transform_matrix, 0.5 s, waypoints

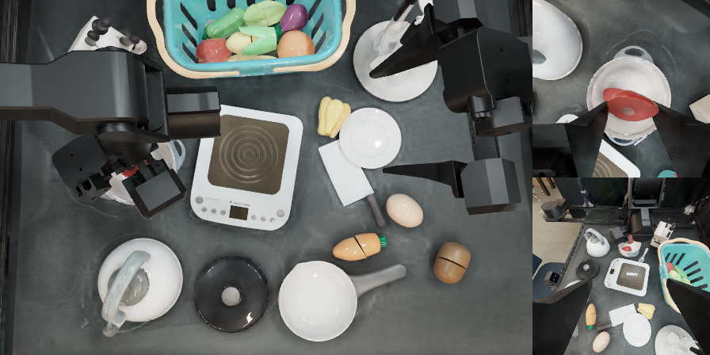R -15 -110 311, -4 76 -64, 100 4 -2, 86. L 0 190 86, -11 22 -97, 87 50 2, 48. Camera -110 9 706, 12 -1 -99, -6 -100 0
right matrix: -0.014 0.999 -0.043 -0.015 0.645 0.042 0.763 -0.110 0.764 -0.017 -0.645 0.311; gripper: 0.086
left matrix: -0.484 0.868 -0.110 0.000 0.839 0.497 0.222 0.190 0.247 0.015 -0.969 0.086; gripper: 0.048

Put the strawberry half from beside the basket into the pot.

right matrix: -0.014 0.999 -0.043 -0.015 0.645 0.043 0.763 -0.110 0.764 -0.017 -0.645 0.311
left matrix: -0.410 0.896 -0.170 -0.009 0.823 0.444 0.353 0.215 0.392 0.005 -0.920 0.069; gripper: 0.044
